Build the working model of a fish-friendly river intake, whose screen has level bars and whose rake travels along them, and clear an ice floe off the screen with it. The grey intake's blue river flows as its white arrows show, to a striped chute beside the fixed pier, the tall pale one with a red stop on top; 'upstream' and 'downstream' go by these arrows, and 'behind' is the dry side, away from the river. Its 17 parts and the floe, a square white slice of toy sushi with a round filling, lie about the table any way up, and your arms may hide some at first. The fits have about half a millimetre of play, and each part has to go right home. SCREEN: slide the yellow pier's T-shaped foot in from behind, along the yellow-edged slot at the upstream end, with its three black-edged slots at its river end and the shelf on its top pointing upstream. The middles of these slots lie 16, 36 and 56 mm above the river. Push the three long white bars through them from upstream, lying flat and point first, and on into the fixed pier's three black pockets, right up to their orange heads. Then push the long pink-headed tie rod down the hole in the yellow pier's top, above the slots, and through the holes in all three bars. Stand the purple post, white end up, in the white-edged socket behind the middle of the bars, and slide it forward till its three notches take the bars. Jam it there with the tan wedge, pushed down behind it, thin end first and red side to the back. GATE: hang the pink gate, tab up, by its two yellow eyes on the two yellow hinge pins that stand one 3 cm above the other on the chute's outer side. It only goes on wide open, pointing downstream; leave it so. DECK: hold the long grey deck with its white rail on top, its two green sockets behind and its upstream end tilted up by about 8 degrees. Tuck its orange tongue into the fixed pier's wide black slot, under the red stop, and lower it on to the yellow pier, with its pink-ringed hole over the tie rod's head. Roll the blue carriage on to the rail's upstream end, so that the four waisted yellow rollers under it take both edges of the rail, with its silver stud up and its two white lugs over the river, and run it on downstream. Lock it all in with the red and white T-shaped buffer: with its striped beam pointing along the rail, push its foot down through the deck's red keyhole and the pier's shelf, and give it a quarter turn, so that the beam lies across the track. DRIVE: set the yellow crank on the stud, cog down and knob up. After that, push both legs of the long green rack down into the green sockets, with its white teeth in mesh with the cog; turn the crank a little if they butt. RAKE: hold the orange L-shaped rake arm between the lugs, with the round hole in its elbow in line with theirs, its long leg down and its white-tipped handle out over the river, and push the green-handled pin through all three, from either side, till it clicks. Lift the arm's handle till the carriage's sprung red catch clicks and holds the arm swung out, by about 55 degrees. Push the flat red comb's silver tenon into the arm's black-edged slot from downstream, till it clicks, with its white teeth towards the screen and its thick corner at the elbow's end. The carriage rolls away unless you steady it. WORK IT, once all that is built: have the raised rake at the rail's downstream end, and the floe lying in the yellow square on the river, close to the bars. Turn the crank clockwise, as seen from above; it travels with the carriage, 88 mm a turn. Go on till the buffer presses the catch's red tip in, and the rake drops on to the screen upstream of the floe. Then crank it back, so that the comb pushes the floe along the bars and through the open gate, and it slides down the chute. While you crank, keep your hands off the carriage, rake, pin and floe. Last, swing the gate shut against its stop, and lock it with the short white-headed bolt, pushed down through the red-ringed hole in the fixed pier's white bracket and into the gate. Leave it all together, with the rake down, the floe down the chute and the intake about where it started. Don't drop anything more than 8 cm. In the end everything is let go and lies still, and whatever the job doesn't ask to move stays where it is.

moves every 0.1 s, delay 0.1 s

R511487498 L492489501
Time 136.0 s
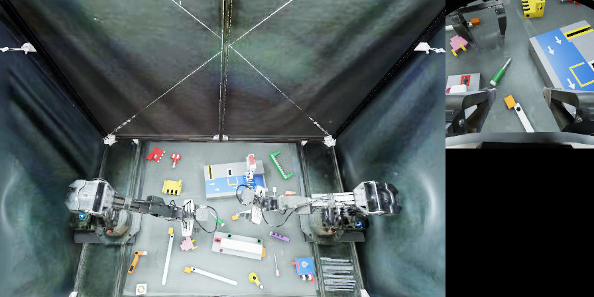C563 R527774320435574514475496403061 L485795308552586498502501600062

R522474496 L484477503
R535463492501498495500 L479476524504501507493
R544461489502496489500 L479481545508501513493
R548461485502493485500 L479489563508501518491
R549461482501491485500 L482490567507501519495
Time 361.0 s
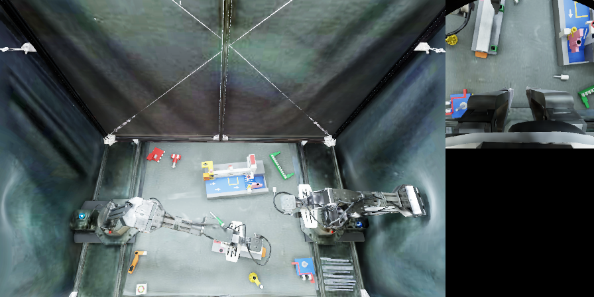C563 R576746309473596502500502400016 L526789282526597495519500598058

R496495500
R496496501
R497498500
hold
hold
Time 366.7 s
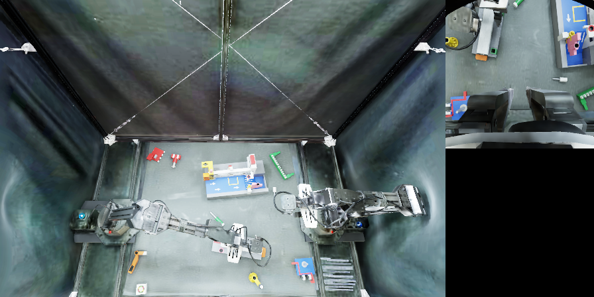C563 R575744309471596503500503400016 L528799282525597495520500598058

hold
hold
hold
L500500500500500500460
L500500500500500500460
L500501501500500500460
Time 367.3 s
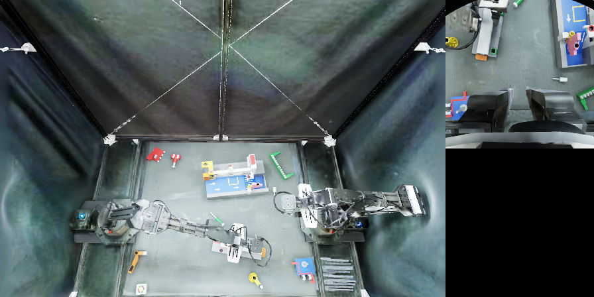C563 R575744309471596503500503400016 L528799282525597494520500598042

L500501500500500500464
L500501501500500500464
L500501501500500500464
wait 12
L499490499
L499478499
L500460499
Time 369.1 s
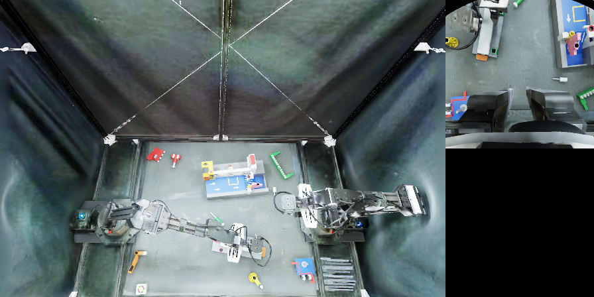C563 R575744309471596503500503400016 L528798282525597495520500598037

L505443498
L509436517500498499490
L511438535500496500490
L511446557501494501490
L509453567501493502490
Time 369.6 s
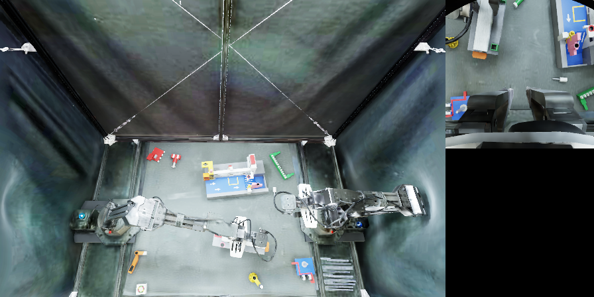C563 R575744309471596503500503400016 L530778289523597496518500598037

L505459570501493502490
L501464567500494502490
L495471566500494504490
L492475566500494504490
L487478566500494505490
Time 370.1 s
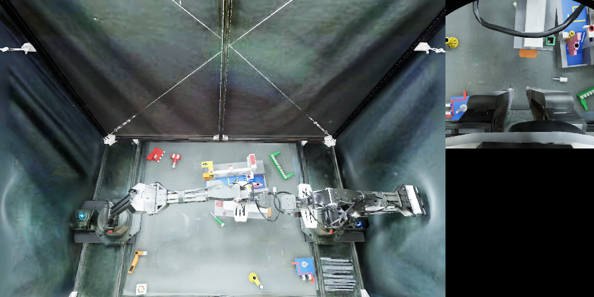C563 R575744309471596503500503400016 L530760319520598499508499600037

L484478567500493504490
L481482561499494504490
L480485554499495504490
L482490542499496504490
L484493532499497503490
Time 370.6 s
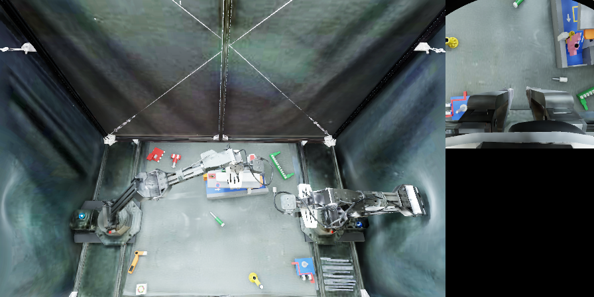C563 R575744309471596503500503400016 L522750347515599501499499600037

L485495528499498503490
L484495528499498502490
L482497531499498502490
L480497533498497502490
L480501531498497502490
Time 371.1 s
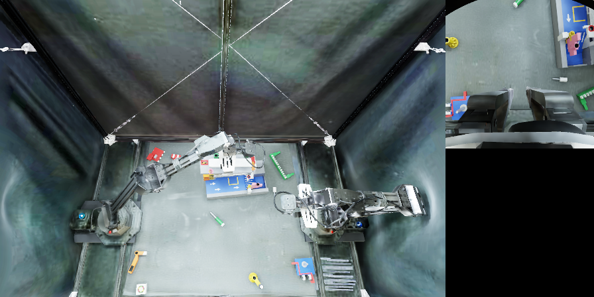C563 R575744309471596503500503400016 L514747361512599501495500600037

L481507529499497502490
L488516516
L495515505
L498516498
L499517495
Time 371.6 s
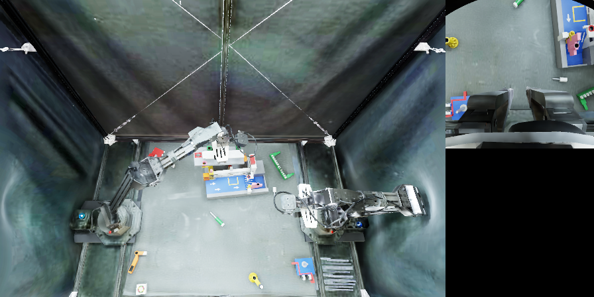C563 R575744309471596503500503400016 L508752371509600500490501600037

L501518494
L503518494
L508514496
L513509496
L511506495
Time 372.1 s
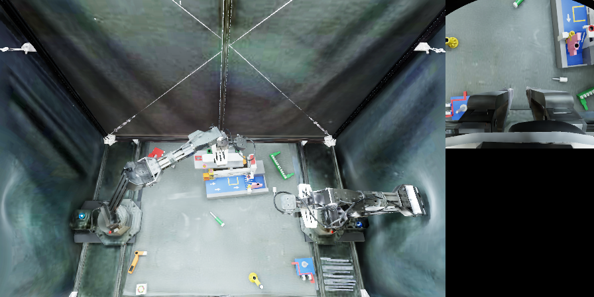C563 R575744309471596503500503400016 L508759371510600500490501600037

L509506495
L506505495
L505505495
L504505495
L504505495
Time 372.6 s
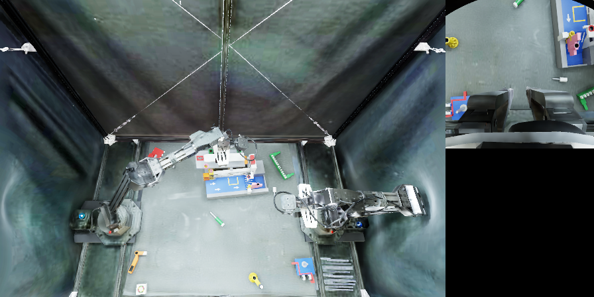C563 R575744309471596503500503400016 L509760371510599500491500600037

L504503496
L502502498
L501501499
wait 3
L502501499
L504501498499499499490
L504502497
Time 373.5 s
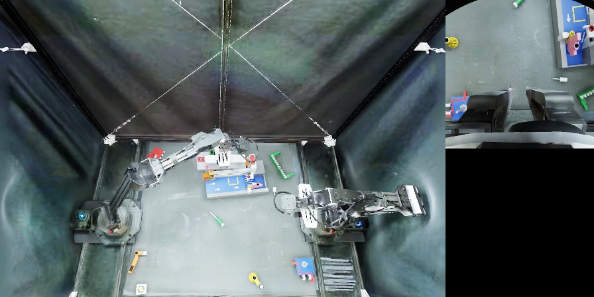C563 R575744309471596503500503400016 L511761370510600500491501600037

L503502497
L502502497
L501502498
L501502498
L500502498
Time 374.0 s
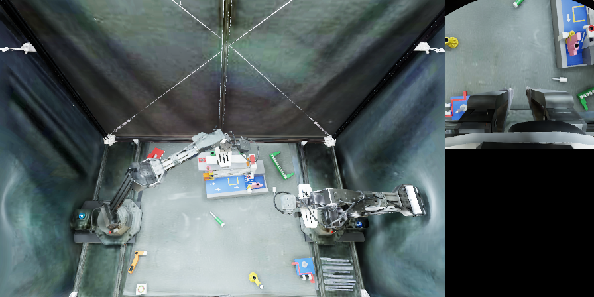C563 R575744309471596503500503400016 L511761369510599500490501600037

L500502498
L499502499
L499501499
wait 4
L499502500500501501490
L498505500
L499504500
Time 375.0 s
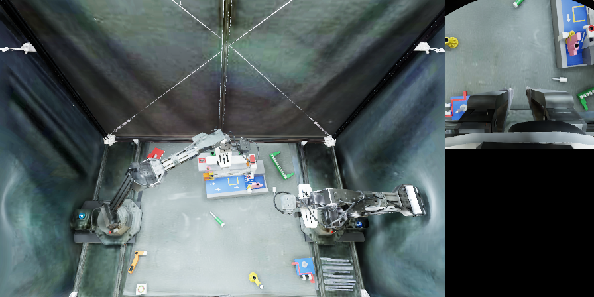C563 R575744309471596503500503400016 L511762369510600499490502600037

L500503500501501500490
L503500501
L505498501501500499490
L506498500
L506499500
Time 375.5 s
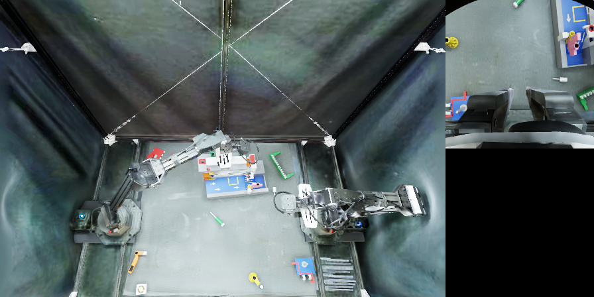C563 R575744309471596503500503400016 L512763369510600499491502600037

L506499500
L506499501
L507500502501500499490
L507499501
L507498501
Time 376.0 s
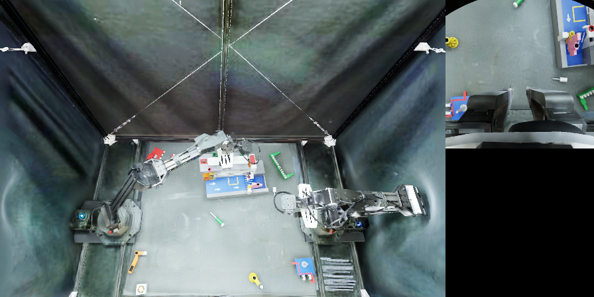C563 R575744309471596503500503400016 L513764369510600499491501600037

L507499500
L507499501500500499490
L507499502
L505499501
L504499501
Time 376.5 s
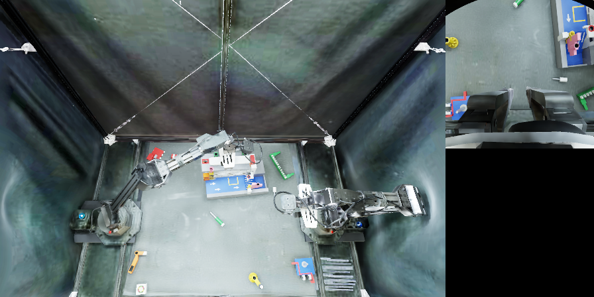C563 R575744309471596503500503400016 L515764369510600499491502600037

L504499501
L504500501
L504499501
L500500500500500500490
hold
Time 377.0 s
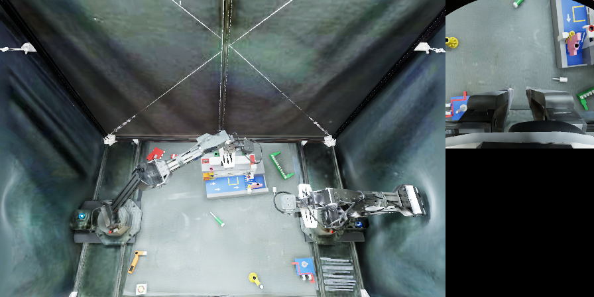C563 R575744309471596503500503400016 L515764369510600499491502600037

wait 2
L499500501500500499490
L498501503500500498490
L499500503500500497490
L500497502501500496490
L500495501501500495490
L500496502501500495490
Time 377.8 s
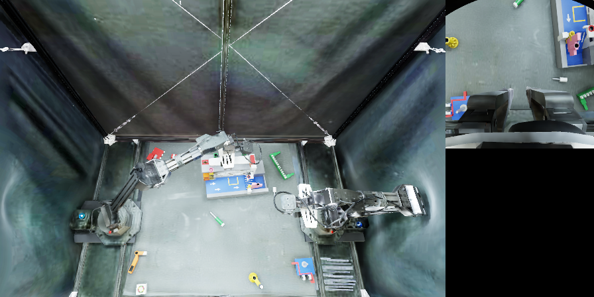C563 R575744309471596503500503400016 L515766370511599499491502600037

L499496502501500495490
L499496502501500495490
L500496502501500495490
L499495501501500495490
L499496501500500494490
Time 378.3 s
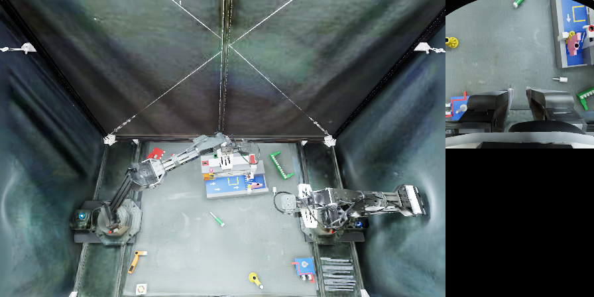C563 R575744309471596503500503400016 L515767370516599500491501600037

L499497501500500494490
L499499501501500495490
L498500501501500496490
L498501501500500496490
L498501501500500496490
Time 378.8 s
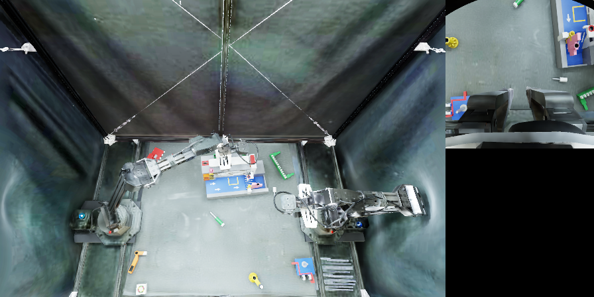C563 R575744309471596503500503400016 L515767369523597501491501600037

L498503501500500497490
L498504501500500497490
L499505501
L499506500
L499506499
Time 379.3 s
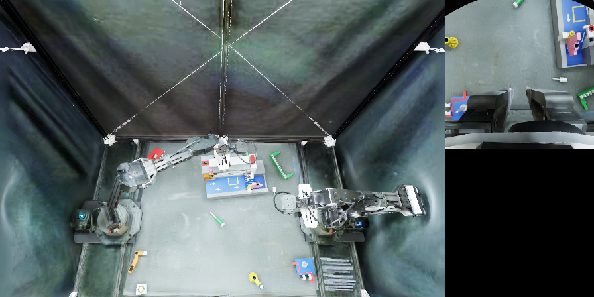C563 R575744309471596503500503400016 L515767369528596502491500600037

L499506499
L499507500
L499506500
L498505501
L499506500
L499506500
L498507500
L498506501
L499506500
L499506500499500500514
L499506500499500500512
L498505501500500501511
L498504500
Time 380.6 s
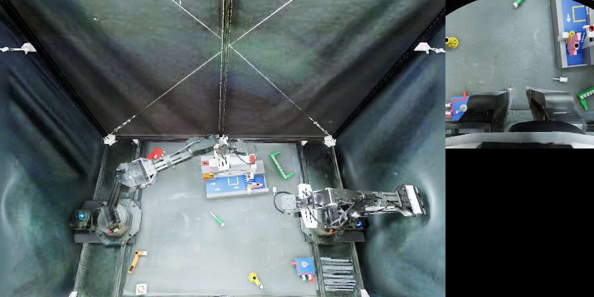C563 R575744309471596503500503400016 L515768369528596502491501600048

L498504500
L498504501
R500506494500501498500 L496491500
R501513487501502496500 L494477500500500500500
R504524477503503493507 L492467494
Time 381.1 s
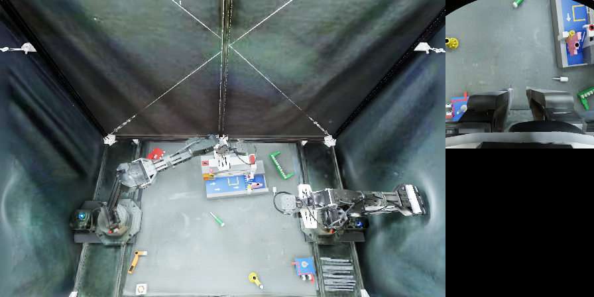C563 R575745308471596503498503400016 L514768369527596501491501600048

R507532471505504492506 L491459489
R509534470508503493508 L486451474502500496500
R511534471509503495506 L480450459502501496500
R514532472510502499507 L473453447501503497500
R514530474511502501500 L469456443501503498500
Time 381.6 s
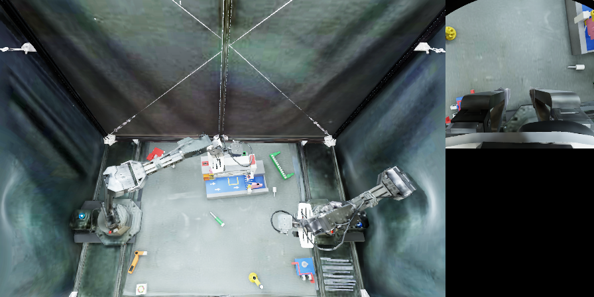C563 R578757294479597512491510401026 L507754359527596501492501600048

R515528476511500505500 L462462446500502498500
R516527478511500507500 L458466448500502498500
R517525479510499510500 L453471451500502498500
R517523479508497513500 L450475452501502499500
R517522480506496515500 L447482454500503499500
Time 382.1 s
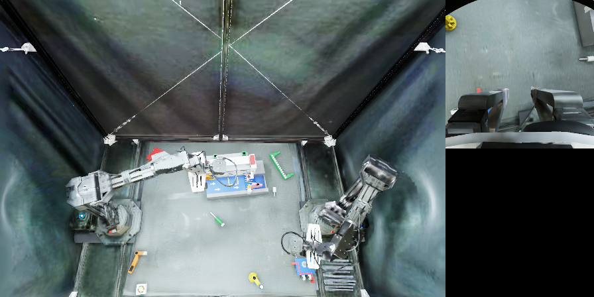C563 R585768282471593524487521403028 L490740336528596500496501600048

R517520480504495517500 L444487456500503499500
R518519481500493518500 L441493461
R519518481498492519500 L440498463500502499500
R518516483495491518500 L438505467
R517514484494491517500 L437511471500503500500
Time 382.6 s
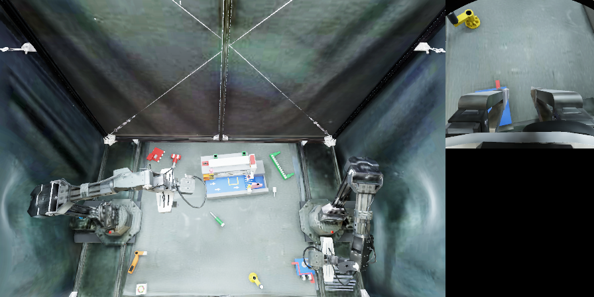C563 R594776271447583519489516402028 L464735318530595500499501600048

R515512487493491515500 L444515478
R514511489493491513500 L452517483500502501500
R512513491493491511500 L465516489
R511514492493492510500 L476514493
R505519497497494506500 L488509497
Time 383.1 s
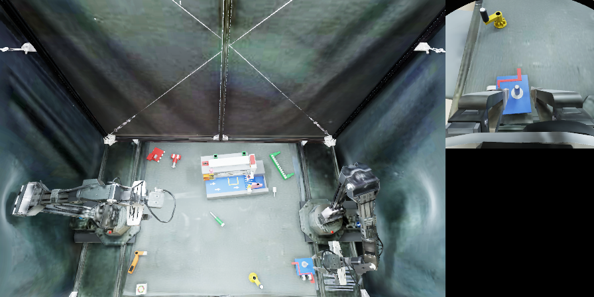C563 R602782264432574501498500400028 L442740309532595499503501600048

R499523502500496504500 L497506499
R495516505501499503500 L501504500
R495508506 L503503500
R495502505 L503503500
R496500505 L503503500
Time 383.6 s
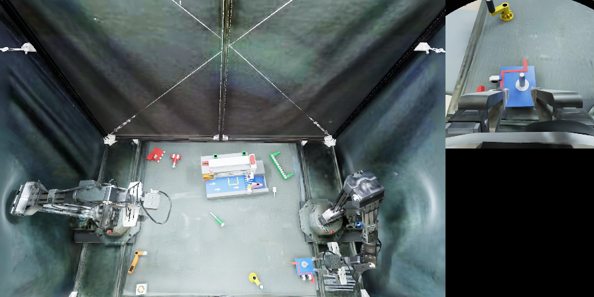C563 R603789263430572497502498400028 L439741309532595499503501600048

R496500505 L502502500
R496500505 L502501500
R496499504
R498499502
R499499502
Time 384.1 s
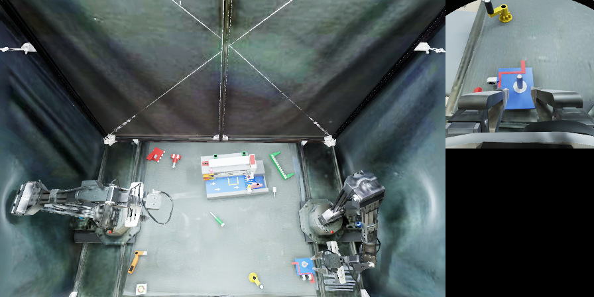C563 R602789264429571497502499400028 L439742309530595499503501600048

hold
hold
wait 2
R496504500
R492508498
R490511500
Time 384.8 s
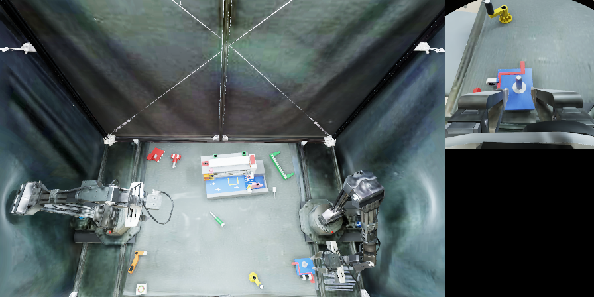C563 R602789264429570496503498400028 L440742309530595499503500600048

R490510500501501499500
R491509500
R494506500
R494505501
R494506501
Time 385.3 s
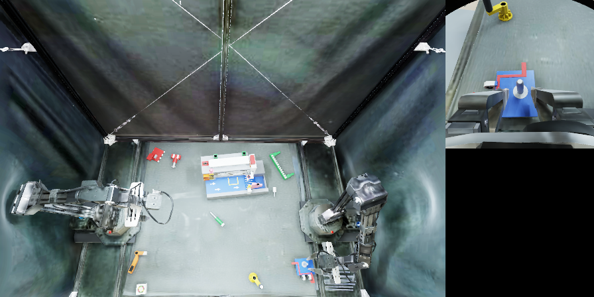C563 R599792263430571497503498400028 L440742309530595499503500600048

R493507501
R493507501
R495505501
R497503501
R498502501
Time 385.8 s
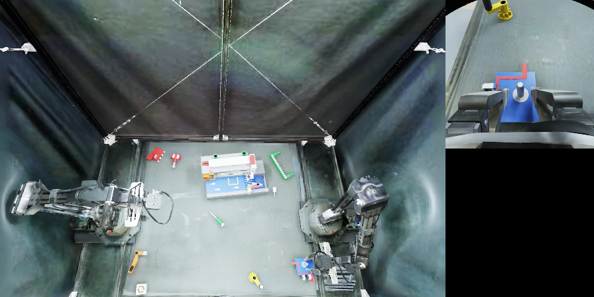C563 R597794263430571497504499400028 L440742309530595499503500600048

R498501501
R498501502
hold
hold
hold
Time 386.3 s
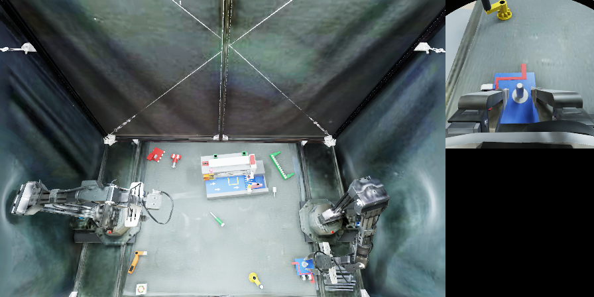C563 R597795263430571497503499400028 L440742309530595499502500600048

hold
R500500500500500500472
R500500500500500500472
R500500500500500500483
R500500500500500500491
R500500500500500500492
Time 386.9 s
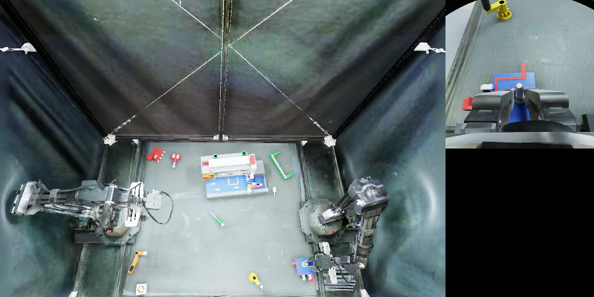C563 R597795263430571497503499400009 L440741309530595499503500600048

R500500500500500500492
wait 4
R498493500
R495486500
R494482500
R494482499
R497487496
R500492495
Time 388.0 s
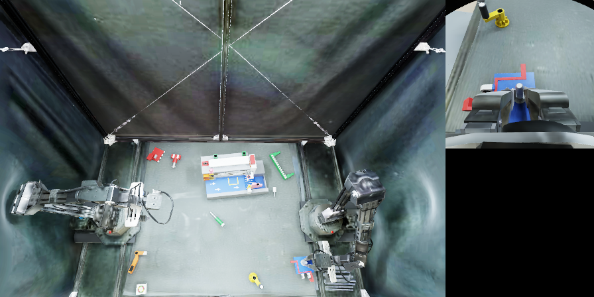C563 R594790265429571498503500400009 L440741309530595499502500600048

R501496495
R501496494
R501496494
R501496494
R501498496
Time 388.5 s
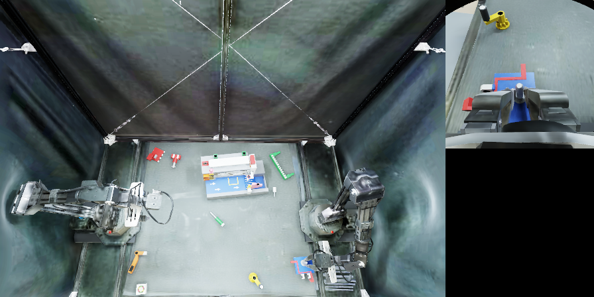C563 R594789264430571498503500400009 L440741309530595499502500600048

R501498497
hold
hold
hold
hold
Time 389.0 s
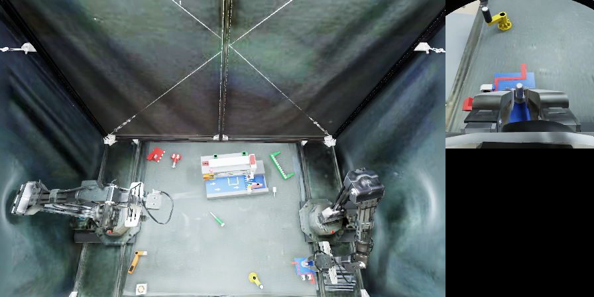C563 R594789263430571498503499400009 L440741309530595499502500600048

R496500500503503497492
R492500501507505494492
R488500501509509491492
R486500501509510490492
R486500499508509489492
R485499499507508489492
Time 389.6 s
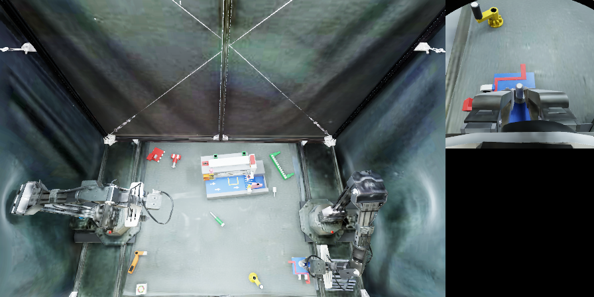C563 R591788263438577512495511401009 L440741309530595499502500600048

R484499498505507488492
R483498497504507488492
R481498497502507487492
R479497497501507487492
R474495497499506487492
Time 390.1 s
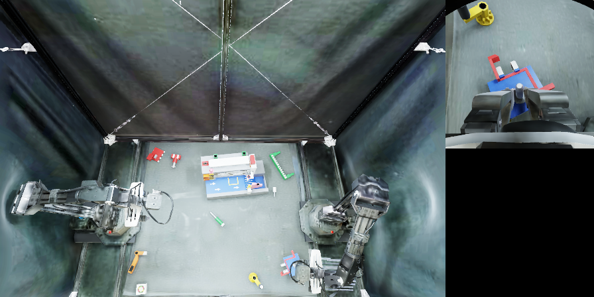C563 R583787263454586524489521403009 L440741309530595499502500600048

R472494497498506487492
R465492497496505486492
R460491499494505486492
R452488503491504488492
R447486506488504489492
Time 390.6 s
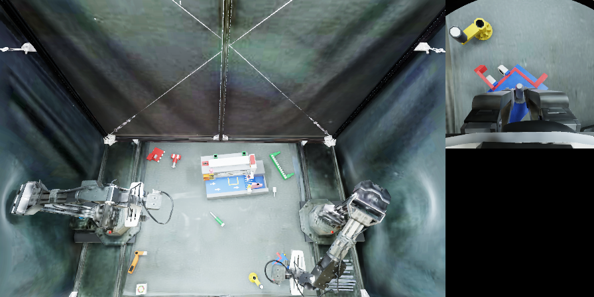C563 R569784263475594524489522403009 L440741309530595499502500600048

R450486508488503492492
R455486509489502495492
R454484513488501498492
R450482516487500500492
R443479526486500502492
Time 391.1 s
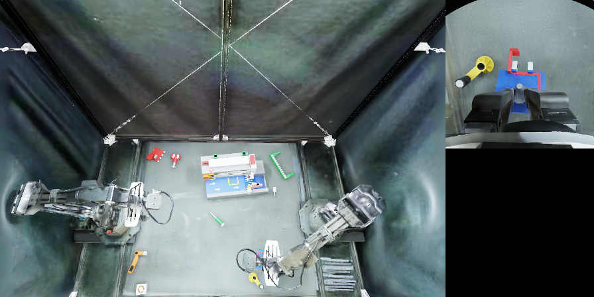C563 R549778268487599510491509401009 L440741309530595499502500600048

R439476533486500504492
R440474539487500507492
R442473543488500509492
R446472547489499511492
R449471550490499512492
